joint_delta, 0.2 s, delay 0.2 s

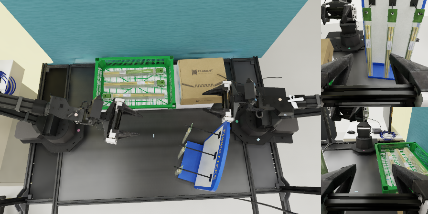R joints 1 -56 69 -1 -11 0, 25 -179 277, 9 100 -3, 100 -9 1, 56. L joints -7 -26 51 10 -20 -8, -61 70 307, -19 -98 -9, -98 19 1, 56. Camera -251 1 1032, 33 -1 -95, -4 -100 0

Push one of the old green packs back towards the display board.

L476593395550472458500
